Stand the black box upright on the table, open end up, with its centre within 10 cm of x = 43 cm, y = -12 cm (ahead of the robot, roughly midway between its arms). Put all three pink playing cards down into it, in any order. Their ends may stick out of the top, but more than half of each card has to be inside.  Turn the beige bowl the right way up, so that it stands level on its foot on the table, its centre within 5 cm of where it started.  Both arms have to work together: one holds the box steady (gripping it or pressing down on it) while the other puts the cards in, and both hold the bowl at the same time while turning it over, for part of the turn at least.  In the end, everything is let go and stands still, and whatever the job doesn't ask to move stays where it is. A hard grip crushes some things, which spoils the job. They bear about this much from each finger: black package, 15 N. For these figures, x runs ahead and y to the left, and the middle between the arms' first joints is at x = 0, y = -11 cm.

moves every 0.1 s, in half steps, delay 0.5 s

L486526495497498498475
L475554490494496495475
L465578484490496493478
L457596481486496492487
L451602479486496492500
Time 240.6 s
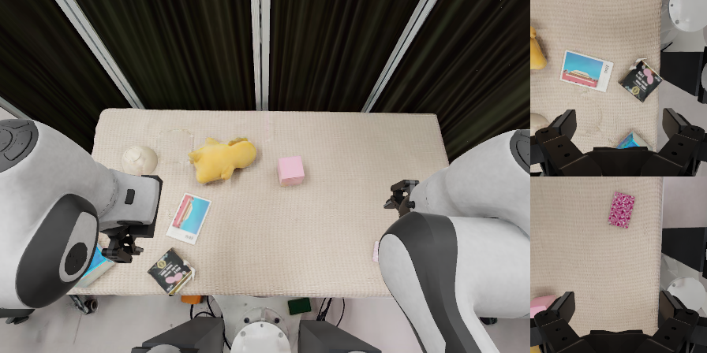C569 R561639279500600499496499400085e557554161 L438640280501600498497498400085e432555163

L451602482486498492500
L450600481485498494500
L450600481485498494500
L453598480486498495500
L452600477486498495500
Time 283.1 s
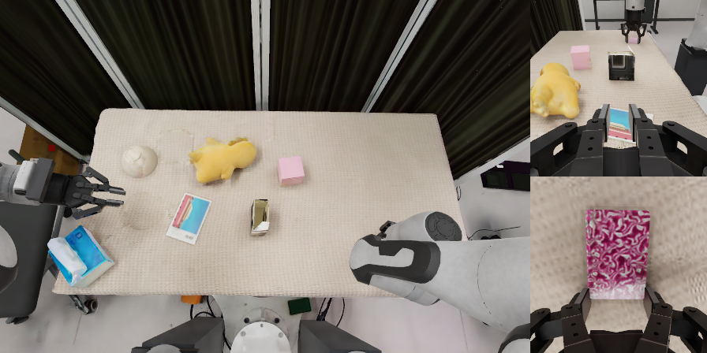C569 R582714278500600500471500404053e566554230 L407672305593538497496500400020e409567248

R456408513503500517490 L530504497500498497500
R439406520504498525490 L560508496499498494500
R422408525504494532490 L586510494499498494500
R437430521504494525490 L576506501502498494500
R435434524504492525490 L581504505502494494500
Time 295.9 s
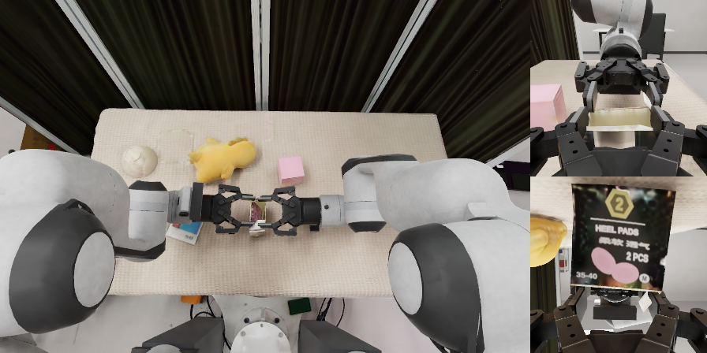C569 R494690301401510501500503400062e557572255 L491690302598518500500500400062e432568256

L498498496
L498498496
R514494501 L496498495
R530486500 L496498495
R543460499 L498488496
R552436496 L498480496
R543436492 L498478496
R535406496490500497500 L472454497499500502500
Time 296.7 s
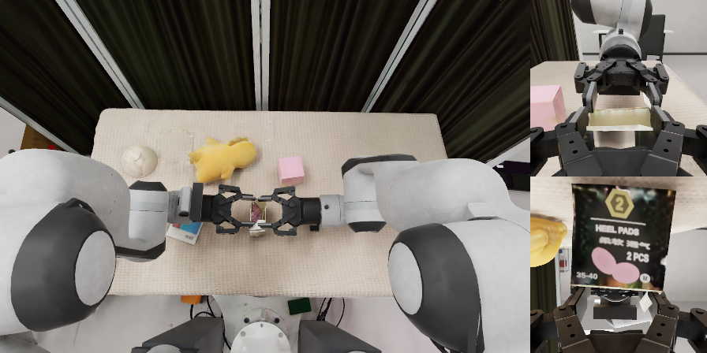C569 R495690301401510501500503400062e557572255 L492690302599517500500500400062e432568256

R527382497480502500500 L448430497
R514384505466504505500 L425418505487498511500
R505396511460506508500 L413412511477494518500
R502428504465504507500 L435422507477494518500
R496444512461506509500 L442434508471492523500
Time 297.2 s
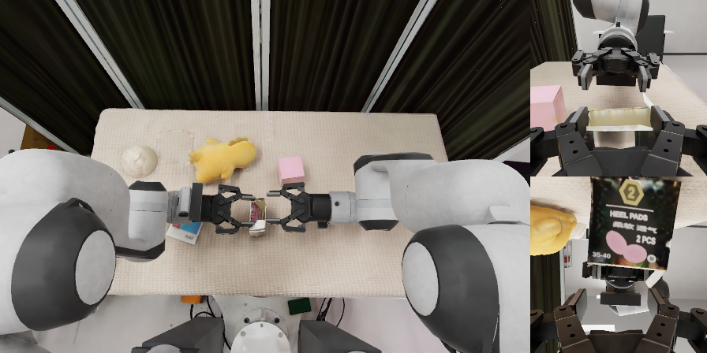C569 R501684303400508503498504400062e560569252 L491690301599517500500500400062e432568255

R490448520456508513500 L447450508465488531500
R488444531451510516500 L445462511458486537500
R484440538448508517500 L439462515457482538500
R482436541447506518500 L437462518459480539500
R484434543449504519500 L436462523459478539500
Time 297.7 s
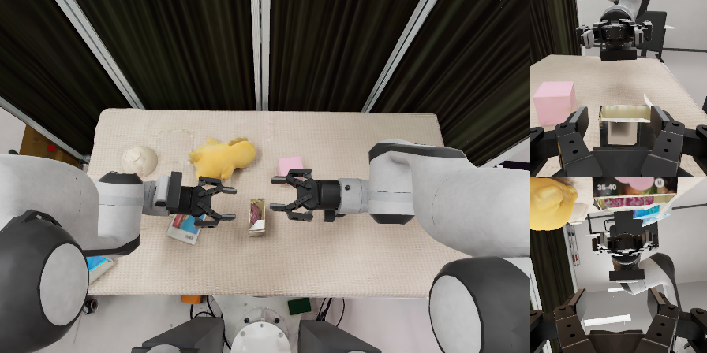C569 R502668308400504505495488401062e561562244 L478682305597523499501494400062e429563249

R484434543447504521500 L437460526459476539500
R484436543447502521500 L440460528460474540500
R484436543446500523500 L440462528462472542500
R484438543448498524500 L442462529463470540500
R484438543448498524500 L440464531466466540500
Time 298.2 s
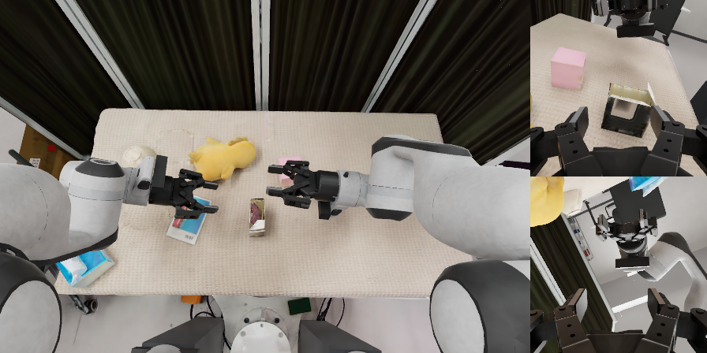C569 R500660315401494511492461408062e561562244 L465679308591542499511472405062e428557240

R485442544450496525500 L439468532467464538500
R489458529463496517500 L437472536469464539500
R494476515475496511500 L436476537470462538500
R496490505484496505500 L435480542472460539500
R500494500489496505500 L435484544474458538500
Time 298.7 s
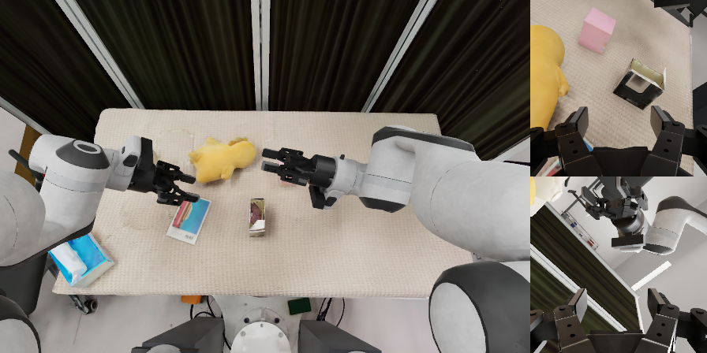C569 R497649324403484516498435424062e561562244 L452676313578563498533456416062e429553233

R498496499492498501500 L435490549476458539500
R498496499493498502500 L432498552477456538500
R497496500493498502500 L430508558480456537500
R496496499493496502500 L430516562483456537500
R497496498492496501500 L452514552487466528500
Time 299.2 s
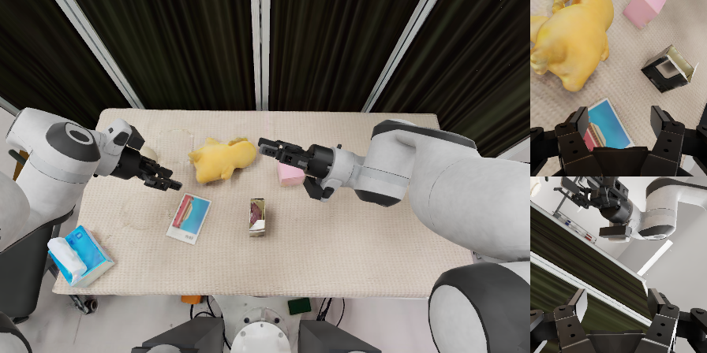C569 R495643328404478519505424436062e560562244 L437676319561579498559453434062e429553231

R496496499493496500500 L453516555488466526500
R498496499494498501500 L449518559490464527500
R498496499494498501500 L455512554492466524500
R497496498494498501500 L450516558494464528500
R497496498494496501500 L445518561494462528500
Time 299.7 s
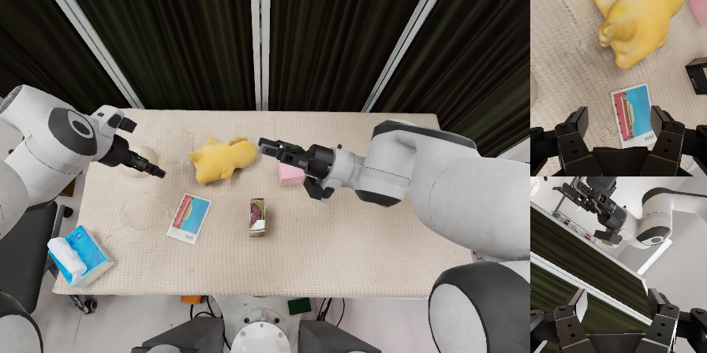C569 R496643328404478519505423436062e561562244 L423678327542591498581462456062e429554234

R497496498494496501500 L454512556497466525500
R497496498494496501500 L452514559498466526500
R497496498494496501500 L454514560498466526500
R497496498494496501500 L455512559498466526500
R497498498494498501500 L472502549501474518500
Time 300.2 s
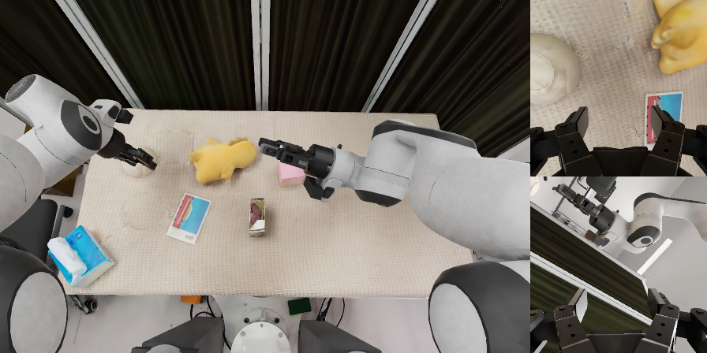C569 R496643328404478519505423436062e561562244 L412684334527596498592473473062e429558242

L477500545503476517500
L480496540504478515500
L480494537504478515500
L483492537505480514500
L487490535506480512500
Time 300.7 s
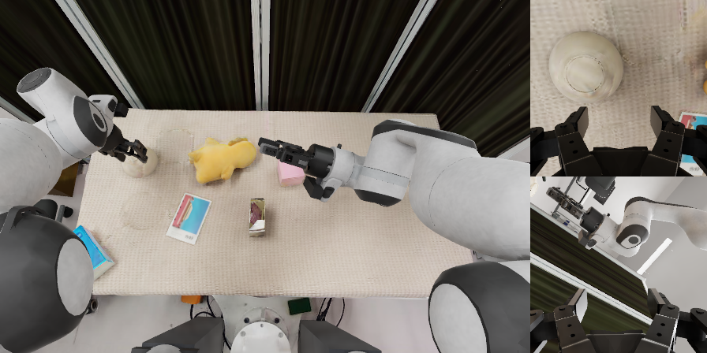C569 R495643328404477519506423437062e561562244 L402690341513599497598486489062e430563249

L491488533505482511500
L492488531505482511500
L492488531505484511500
L493488530506484509500
L497486528507486508500
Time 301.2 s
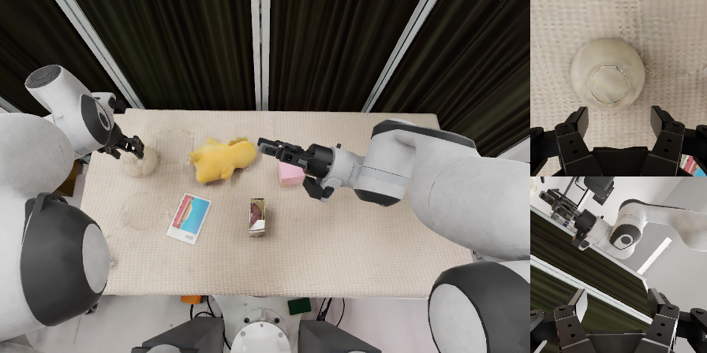C569 R495643328404477519507422438062e561562244 L397693345506600497600494498062e432566254

L502482524505488506500
L505480521506490505500
L507478520506490505500
L509478519506490505500
L509478519506490505500
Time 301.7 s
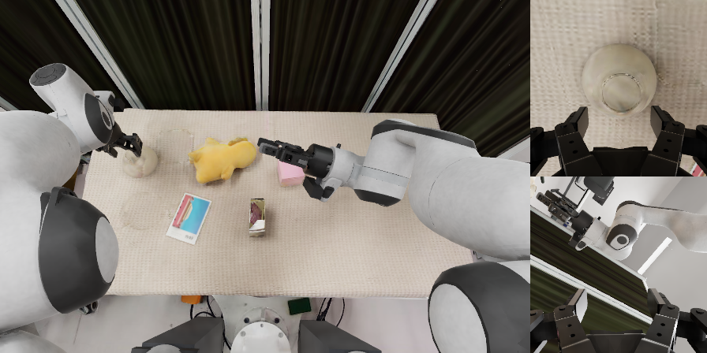C569 R495643328404477519507422438062e561562244 L394694347502600497600498503062e432568256

L507478518506492505500
L507480518508492503500
L507480518506492502500
L507480518506492502500
L507480518506492502500
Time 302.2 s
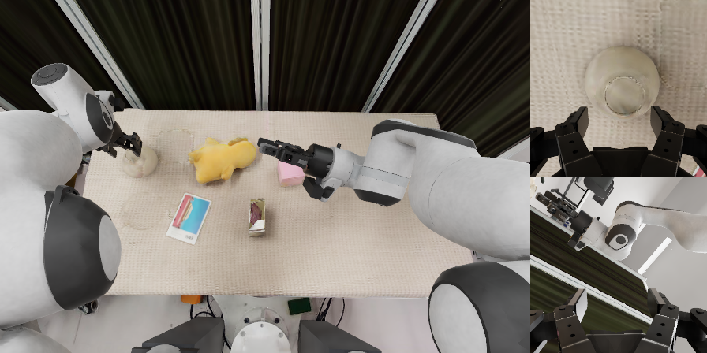C569 R495643328404477519507422438062e561562244 L394695347501600497600499503062e432569256

L507480518506492502500
L507478518506492502500
L507480515506492502500
L509484509503494502500
L506488505503494502500
L506488502
L504490501
L504490501
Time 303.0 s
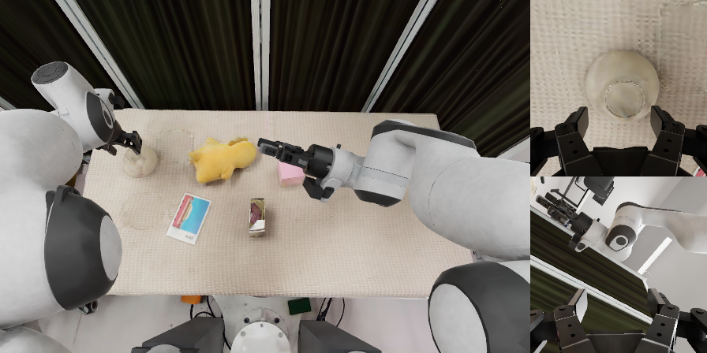C569 R495643328404477519507422438062e561562244 L394694348501600498600500505062e433569256

L503490500
L503490500
L503490500
L504490501
L504490501
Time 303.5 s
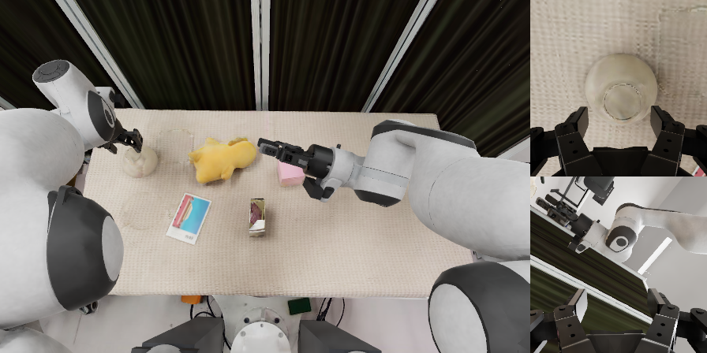C569 R495643328404477519507422438062e561562244 L394693349500600499600500506062e433569256

L506490499
L504490498
L504492498
L504492498
L507504498
L510512497
L512520497
L512520497
L512522497
L510520497
L510520497
L510516497
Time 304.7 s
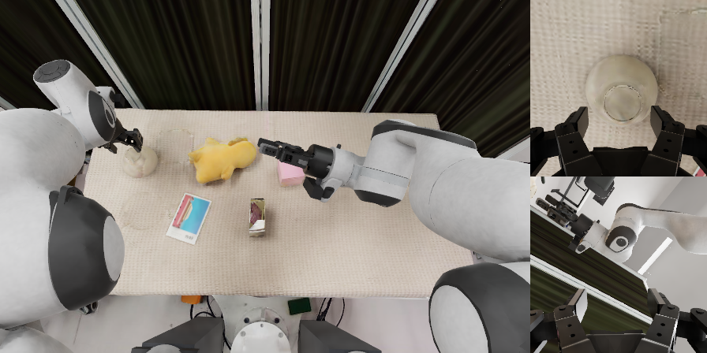C569 R495643328404478519506422438062e561562244 L394693350499600499600501506062e433569257

L511516498504496495500
L511518498504496495500
L510514500504496495500
L510510500504496495500
L510506500504496495500
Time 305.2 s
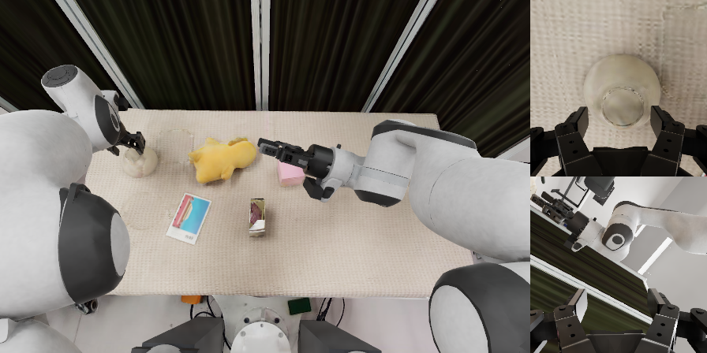C569 R495643328404478519506422438062e561562244 L394697349498600499600502506062e434571258

L512502501505496494500
L512502501505496494500
L512502501505496494500
L512502501505496494500
L510502500505496494500
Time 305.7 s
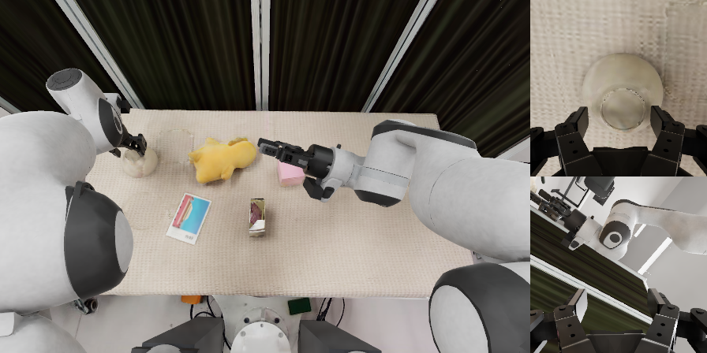C569 R495643328404478519506422438062e561562244 L394699349497600498600503506062e434572259

L510502500505496494500
L508500499504496495500
L508500499
L508500499
L508500499
L508500499
L508500499
L507498498
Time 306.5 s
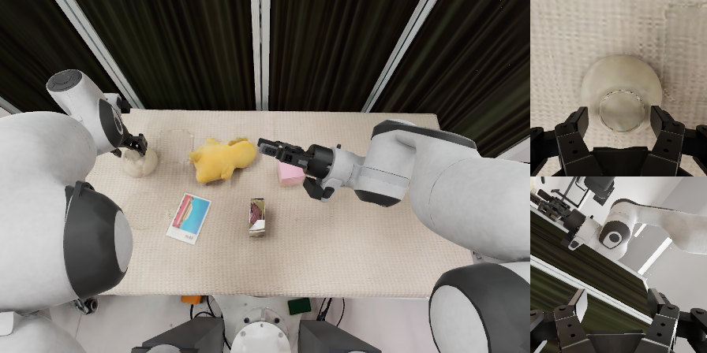C569 R495643328404478519506422438062e561562244 L395700349498600499600502506062e434572259

L505498496
L502496497
L502494497
L502494497
L502494497
L502494497
L502494497
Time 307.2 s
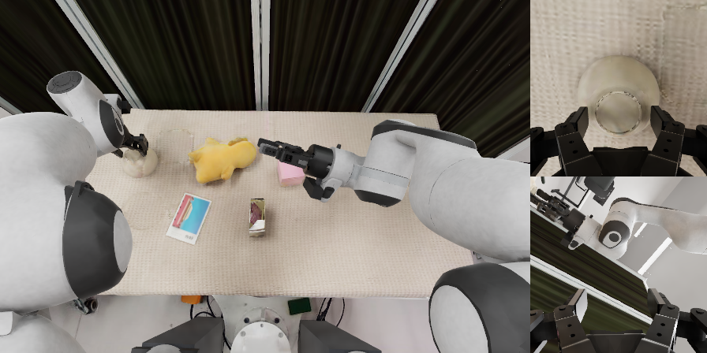C569 R495643328404478519506422438062e561562244 L396700349499600500600501508062e434572259

L502494497
L502494497
R500500500500500500483 L502494497501502498460
R500500500500500500483 L501494498500502500460
R500500500500500500487 L501496498500502500460
L500498500500502500470
L501500498500502500475
L500500500500502500475
L500500500500502500475
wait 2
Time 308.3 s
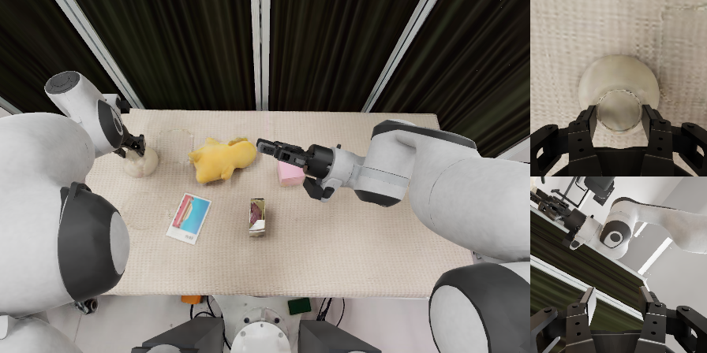C569 R495643328404478519506422438044e561562244 L396700349500600501600500508045e433571258

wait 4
L500480500
L500462500
L507434498500502490490
L516412492499502482490
L515414489498500479490
L521408488499500474490
L525406489500500470490
L530406490500502466490
L536404492500502463490
L540404492500502463490
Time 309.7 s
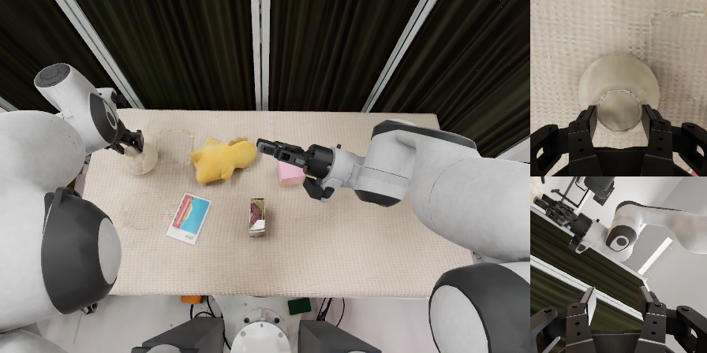C569 R495643328404478519506422438044e561562244 L397692350504600502600496508045e432568255

L541414495499502464490
L551420495500502463490
L559424494501502461490
L556436494500502466490
L562438493499502464490
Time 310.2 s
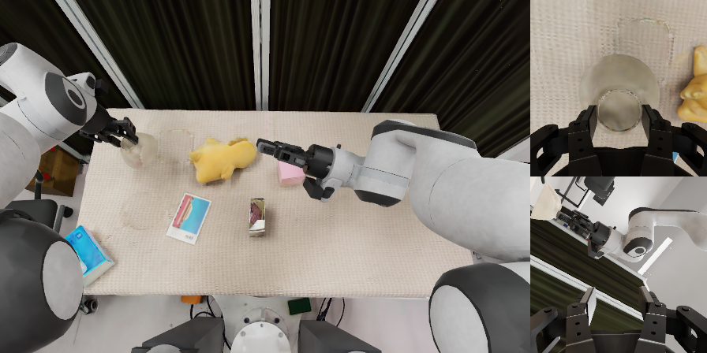C569 R495643328404478519506422438044e561562244 L402675348523597504597477508045e429561246

L569440491500502463490
L565446493499502464490
R475496507 L570450492499502464490
R450494511 L575454488500502463490
R437492516 L574458487500502466490
